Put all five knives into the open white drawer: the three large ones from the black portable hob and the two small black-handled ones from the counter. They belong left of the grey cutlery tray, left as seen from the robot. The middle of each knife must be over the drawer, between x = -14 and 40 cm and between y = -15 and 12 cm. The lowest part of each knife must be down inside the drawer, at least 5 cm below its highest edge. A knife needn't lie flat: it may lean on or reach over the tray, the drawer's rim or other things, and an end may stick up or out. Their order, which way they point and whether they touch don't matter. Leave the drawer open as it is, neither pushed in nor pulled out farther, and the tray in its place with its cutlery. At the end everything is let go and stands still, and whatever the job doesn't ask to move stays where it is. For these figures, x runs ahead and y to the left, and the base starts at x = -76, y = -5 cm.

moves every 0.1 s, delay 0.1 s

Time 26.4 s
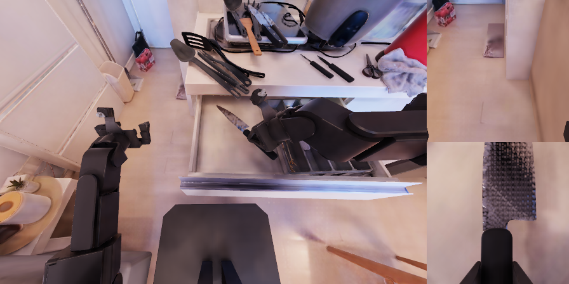C560 R529592306464588532580511560022e619544292 L433600329497537593600501502099e430606211

R476522507501508502490
R479523507500507501490
R482520505501505500490
R487515504500504500490
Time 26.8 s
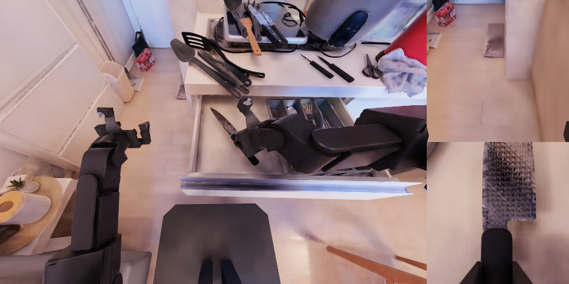C560 R522598308464586538585512552022e610553296 L433600329497537593600501502099e430606211

R491514503
R494515504
R495514505
R494512505500501499490
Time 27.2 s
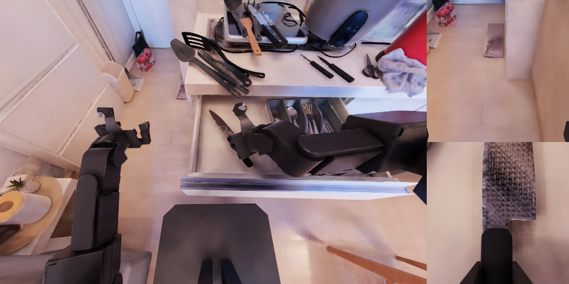C560 R520602309465585538586512550022e607557296 L433600329497537593600501502099e430606211

R494511504e493513498
R493511504501501500490e493514497
R495513502
R495509503499501499514
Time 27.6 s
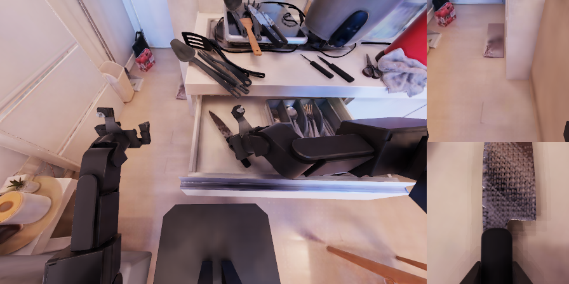C560 R520605309465585540586512549022e606560295 L433600329497537593600501502099e430606211

R495505503499500499511
R495504502500500500510
R496503503
R496504502
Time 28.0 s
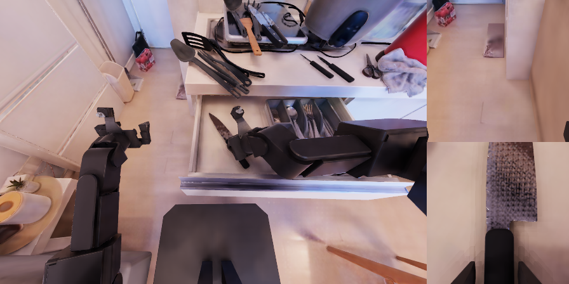C560 R519605310465585540586512549031e606561295 L433600329497537593600501502099e430606211

R496504502
R497504502
R499502501
hold
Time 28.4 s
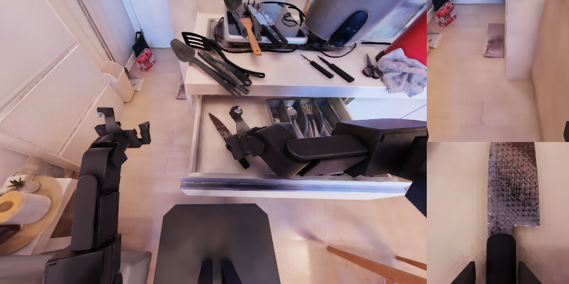C560 R519606310466585540587512549031e605561295 L433600329497537593600501502099e430606211

hold
hold
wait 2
R503485495
R506469490
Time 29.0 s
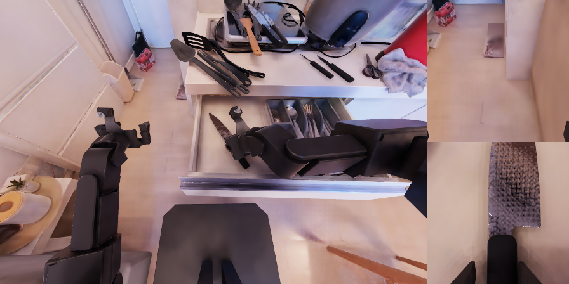C560 R520607310468587539588512546031e605559296 L433600329497537593600501502099e430606211

R504445491502496501500
R501429493503493502500
R508429506504495502505e512456510
R514435515504498502505e522460499
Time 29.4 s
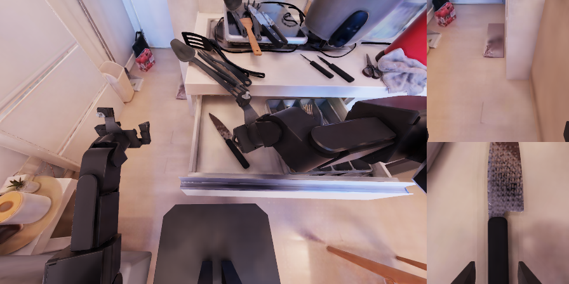C560 R522586308468588536586511550032e607548300 L433600329497537593600501502099e430606210

R528447532505504501500
R537454542505506499500
R536465541504508499500
R531474539504509498500
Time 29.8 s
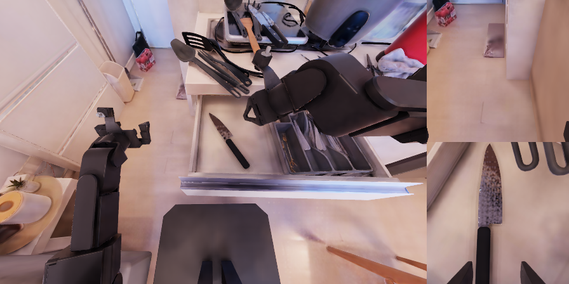C560 R531570319468586540587510548035e616536297 L433600329497537593600501502099e430606211

R527477533502507498500e519472488
R522482525502505499500e515474490
R526478529505506498500
R525480526502505498500
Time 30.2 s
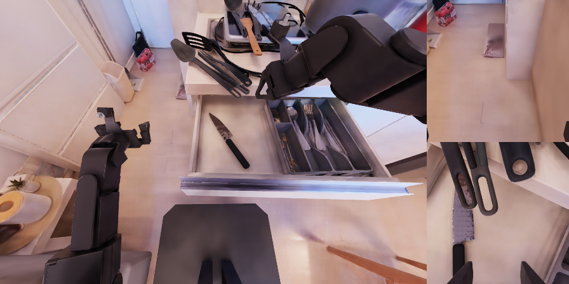C560 R537564328472587541589508545035e622529293 L433600329497537593600501502099e430606211

R528476531502507499500
R524479526503507499500
R524481525502506499500e510477490
R524480526502505498500e509474491
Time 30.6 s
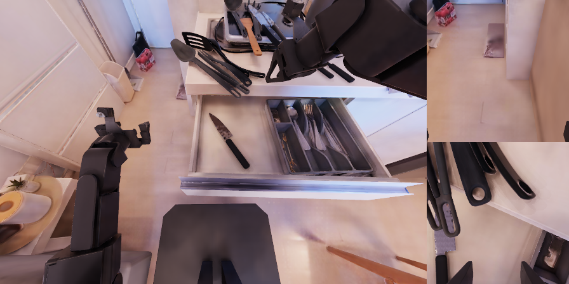C560 R542559336474587542591508541035e624524291 L433600329497537593600501502099e430606211

R532474535504508497500
R526482526502506499500
R523487526501506499500
R523486530501506499500
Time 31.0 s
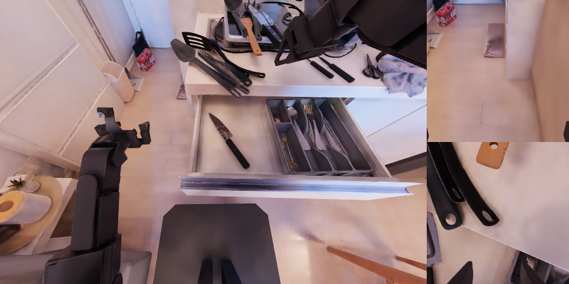C560 R549553345478587545593504537035e626518290 L433600329497537593600501502099e430606211

R525482537502507499500e499481499
R519486528502506499500e499481500
R517489529502505498500
R512494533501504499500
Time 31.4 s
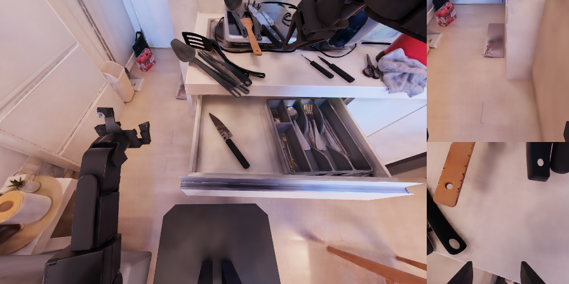C560 R556549357482586547595502531035e625514290 L433600329497537593600501502099e430606211

R512494540501505499500
R509492530501504499500
R509494530501505500500
R507496534502504499500
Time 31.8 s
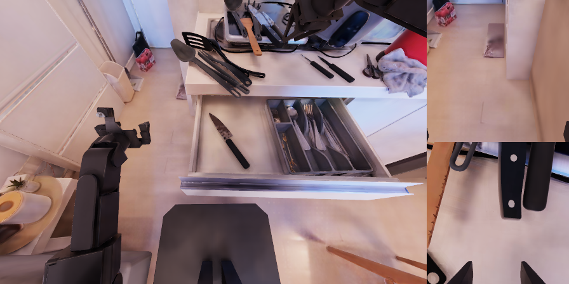C560 R558549368484587547596503527035e621513294 L433600329497537593600501502099e430606211

R507499540501505499500
R506498530501504499500
R508497531501504499500
R508497535502504499500
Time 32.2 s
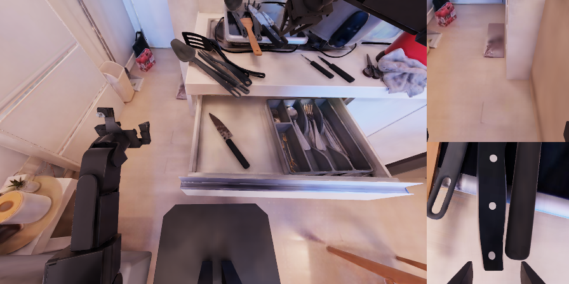C560 R559551381487587547597502524035e614513300 L433600329497537593600501502099e430606211

R508497539502505499500
R507496530501504499500
R508495525501504499500
R508494523502504500500
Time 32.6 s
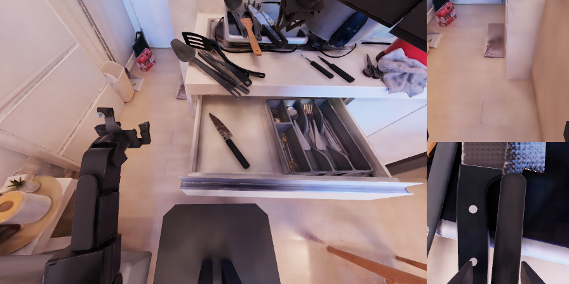C560 R560553392489587547598501520035e608513304 L433600329497537593600501502099e430606211

R506494520502503500500
R505494516
R505493514501502499500
R504493512
